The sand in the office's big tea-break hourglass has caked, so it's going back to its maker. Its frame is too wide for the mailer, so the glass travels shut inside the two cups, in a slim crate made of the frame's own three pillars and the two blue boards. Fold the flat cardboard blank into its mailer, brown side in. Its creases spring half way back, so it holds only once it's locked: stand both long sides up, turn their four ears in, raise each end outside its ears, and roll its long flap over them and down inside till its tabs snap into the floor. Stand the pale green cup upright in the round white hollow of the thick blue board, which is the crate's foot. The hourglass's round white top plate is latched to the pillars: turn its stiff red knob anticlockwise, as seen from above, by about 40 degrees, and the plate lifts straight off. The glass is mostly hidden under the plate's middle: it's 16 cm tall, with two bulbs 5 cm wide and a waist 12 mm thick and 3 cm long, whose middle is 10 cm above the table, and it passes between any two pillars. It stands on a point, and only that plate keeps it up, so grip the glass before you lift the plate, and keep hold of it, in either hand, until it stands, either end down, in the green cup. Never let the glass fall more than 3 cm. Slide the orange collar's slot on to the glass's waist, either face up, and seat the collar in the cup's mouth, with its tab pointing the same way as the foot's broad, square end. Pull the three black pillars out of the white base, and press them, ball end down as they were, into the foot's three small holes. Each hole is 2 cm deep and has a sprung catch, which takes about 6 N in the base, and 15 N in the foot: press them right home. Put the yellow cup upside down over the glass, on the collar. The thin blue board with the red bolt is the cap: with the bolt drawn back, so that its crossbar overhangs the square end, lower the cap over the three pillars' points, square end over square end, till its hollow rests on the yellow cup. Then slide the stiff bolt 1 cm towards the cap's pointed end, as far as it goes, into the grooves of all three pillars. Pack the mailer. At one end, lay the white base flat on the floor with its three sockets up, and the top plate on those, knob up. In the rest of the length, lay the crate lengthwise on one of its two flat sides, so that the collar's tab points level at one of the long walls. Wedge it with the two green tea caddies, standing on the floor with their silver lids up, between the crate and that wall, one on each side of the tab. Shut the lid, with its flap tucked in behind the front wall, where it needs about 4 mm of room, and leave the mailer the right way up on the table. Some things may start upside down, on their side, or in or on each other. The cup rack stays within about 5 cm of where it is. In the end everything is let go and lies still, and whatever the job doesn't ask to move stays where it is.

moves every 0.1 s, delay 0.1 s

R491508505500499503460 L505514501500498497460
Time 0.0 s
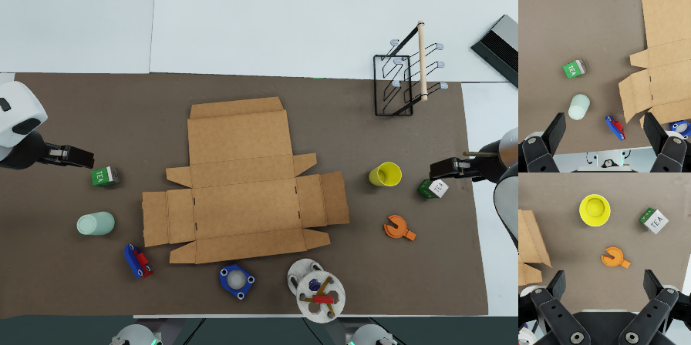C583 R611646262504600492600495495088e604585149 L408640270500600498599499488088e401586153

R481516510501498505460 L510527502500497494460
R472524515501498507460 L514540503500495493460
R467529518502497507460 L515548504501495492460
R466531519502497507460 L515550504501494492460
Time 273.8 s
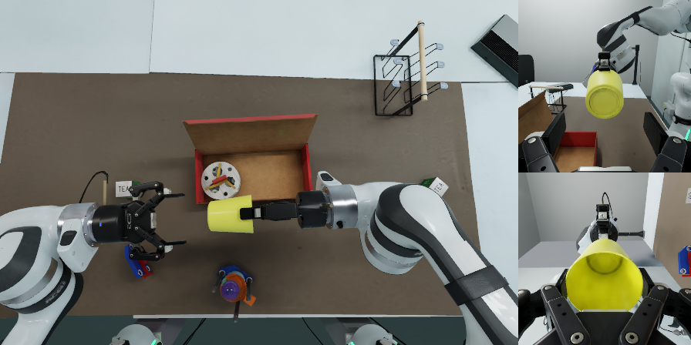C583 R492636243400500494500600499076e596584146 L471635241600499506506500400088e398583130

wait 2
L509502500
L518503500
L527503501
L532503503
L531501507
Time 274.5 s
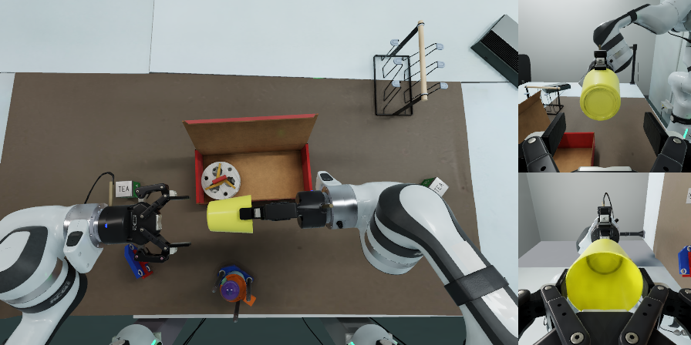C583 R492636243400500494500600499076e596584146 L475637240600500504504500400088e399583130

L523499508
L519498509
L517497510
L517497510
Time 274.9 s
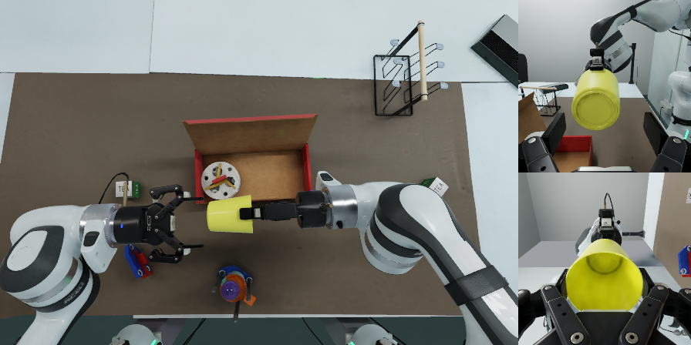C583 R492636243400500494500600499076e596584146 L481637239600500503503500400088e399583131

L517497510
L516498509
L516498509
L514498509
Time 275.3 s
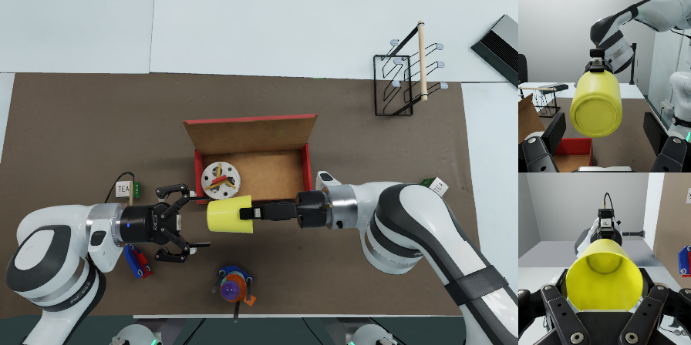C583 R492636243400500494500600499076e596584146 L484637240600500503503500400088e400583131

L513497509
L511497509
L509497509
L508497509
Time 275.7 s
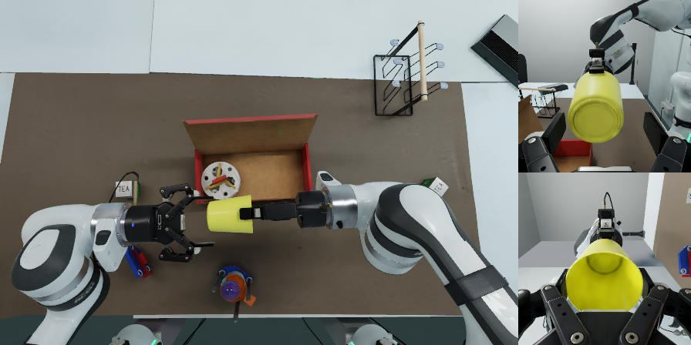C583 R492636243400500494500600499076e596584146 L485637240600500503503501400088e400583132

L507498509
L507498506
L504499504
L502500502
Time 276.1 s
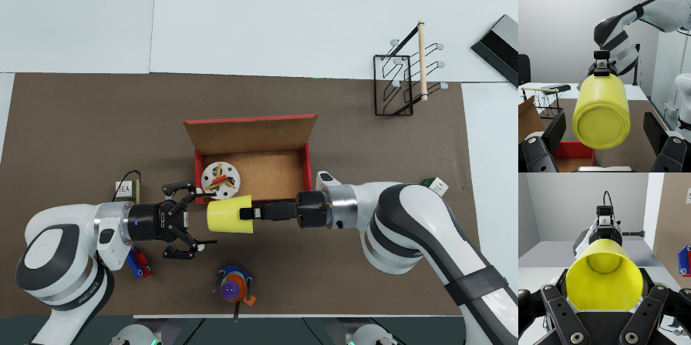C583 R492636243400500494500600499076e596584146 L487636242600500506506500400088e400583132

L500500501500500501460
L499500500500500501460
L499500500500500500460
L499500499500501500460
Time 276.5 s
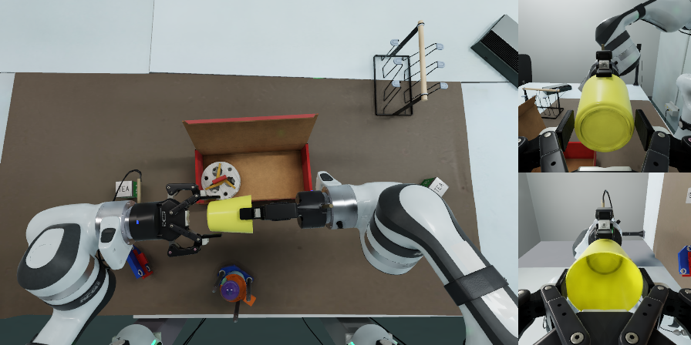C583 R492636243400500494500600499076e596584146 L487636242600500506506500400063e400583132

L499500499500501500460
L499500499500501500460
L499500499500501500460
hold
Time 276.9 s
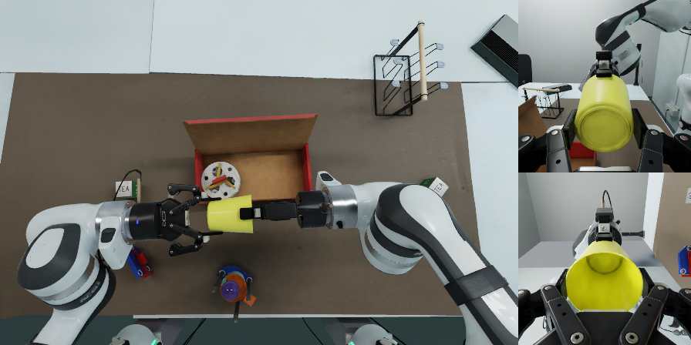C583 R492636243400500494500600499076e596584146 L487636242600500506506500400063e400583133

hold
hold
hold
hold
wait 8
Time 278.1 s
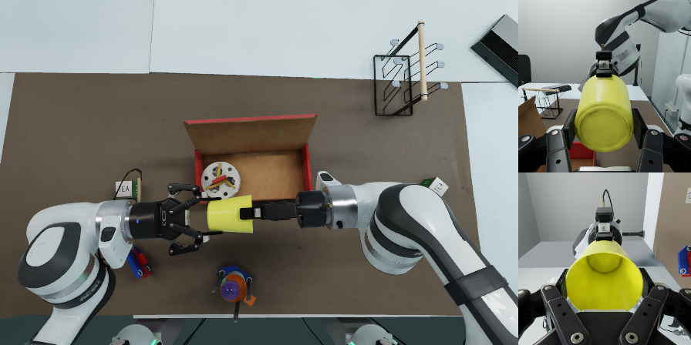C583 R492636243400500494500600499076e596584146 L487636242600500505505500400063e400583133

hold
R501499500501500500514
R501499500501500500512
R501499500501500500512
R501499500500500500508
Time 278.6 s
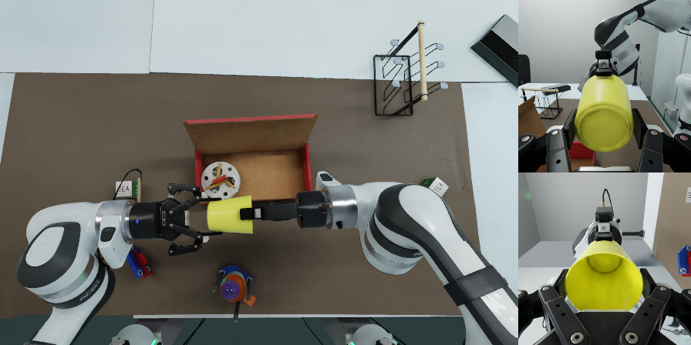C583 R492636243400500494500600499088e596584146 L487636242600500505505500400063e400583133

hold
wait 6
R516500502 L486499499
R530500503 L471499498
R529500501 L472499497
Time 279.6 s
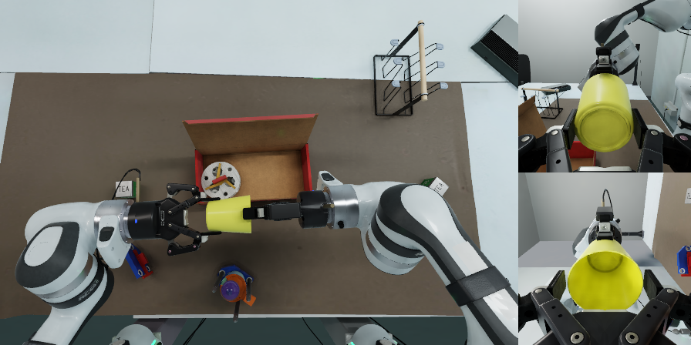C583 R495636243400501494501600500088e597584145 L485637243600500505505501400063e400583133

R536500500500500493500 L471499489501502507490
R539501498501499485500 L474499481503505514490
R531499497501500486500 L482496480502504513490
R534495500501501484500 L487490474503504515490
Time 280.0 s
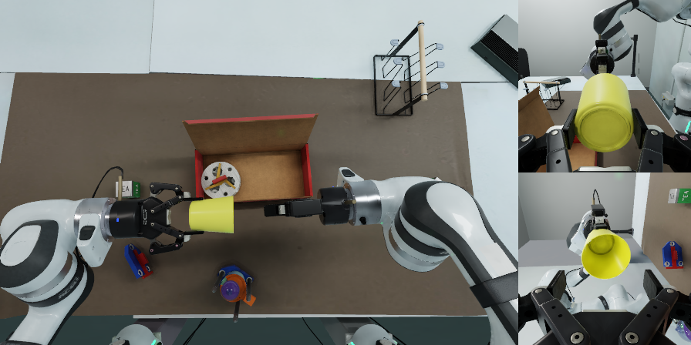C583 R507637244401511492511599500088e599583142 L476638241600510502502504400063e399583130

R537498502502501481500 L492492467504505517490
R529500503501501484500 L495494471503504515490
R532499505502502483500 L499495470504503517490
R536502506502501481500 L503498467505504519490
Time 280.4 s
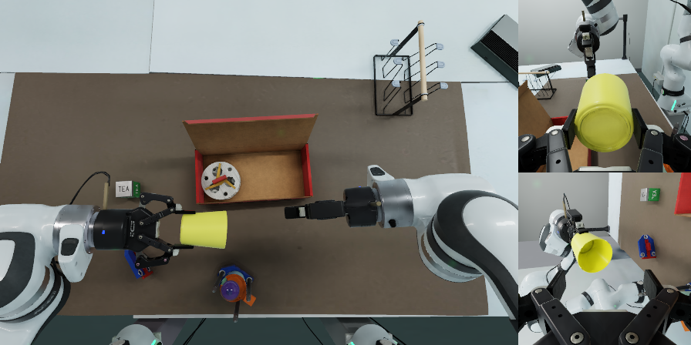C583 R517637243404528493528596501088e602583136 L473636234597524497495507400063e398583122

R528502506501501484500 L504499472504503516490
R532500508501501483500 L506498471505503517490
R536501507502501481500 L506500469505503519490
R529500506501501485500 L505501474504502516490
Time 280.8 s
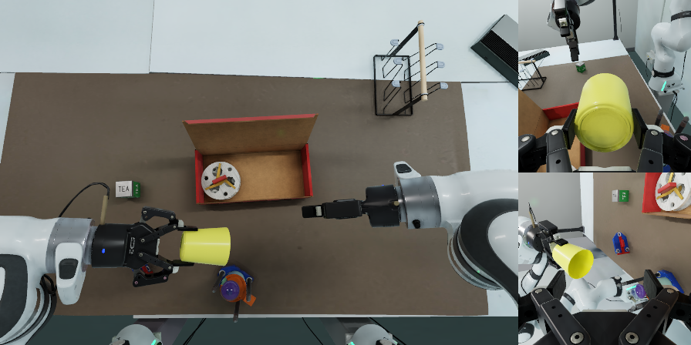C583 R529638244412547493547588503088e603582132 L474637225591541492487510401063e398585114

R532498506502501484500 L507500472505503517490
R536499504501500482500 L508501470506504519490
R529499503501499485500 L507501475505503516490
R532497503501499484500 L509500474505503517490
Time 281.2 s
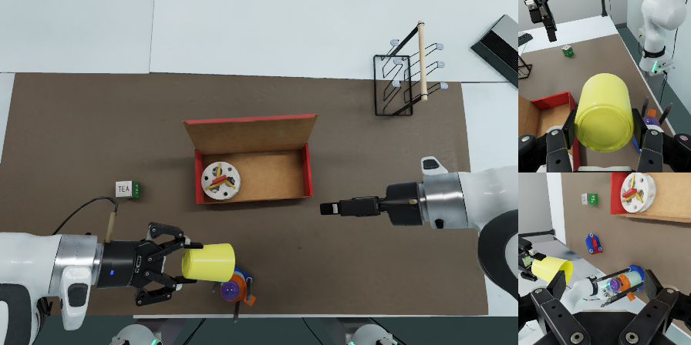C583 R540638245423563496563578504088e603582130 L477637218582557489479512403063e399587107

R536499504501499482500 L509502471506503518490
R529499503500499485500 L508502476505502515490
R531498503500500484500 L510502473505503516490
R536499503500499481500 L510504471506504518490
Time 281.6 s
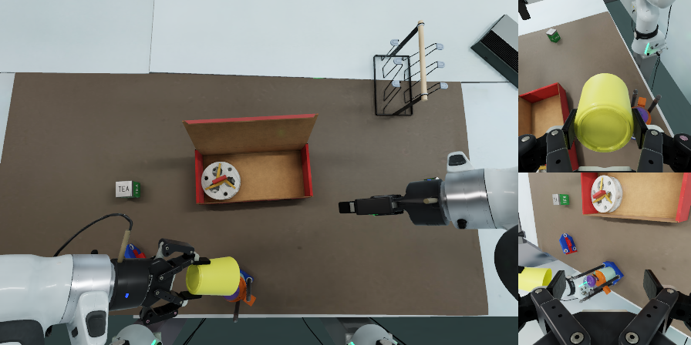C583 R551638246435576496576565504088e603582129 L479638211571570489473513405063e400588102

R528499503500499485500 L509503475505503515490
R530498503501499484500 L511504472505504516490
R534500504501499481500 L511506469506505518490
R527500503500499485500 L508505473505504515490e506508483
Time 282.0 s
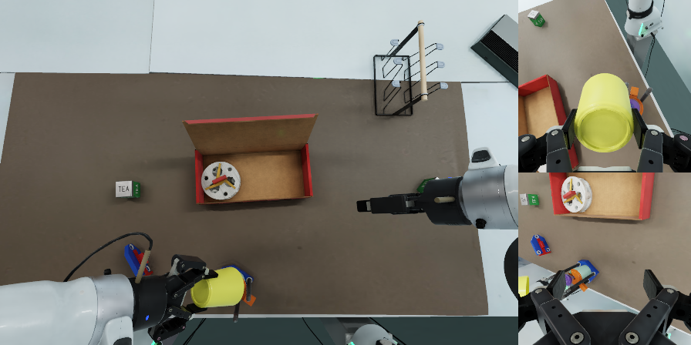C583 R563639247452587497587549505088e603582129 L481640205557582490466512407063e402590099

R529499503500499484500 L510506471505505516490e507508484
R533500503500499482500 L508509470505505518490
R527501504500499484500 L506508475504504516490
R524500504500499484500 L506511476505504517490
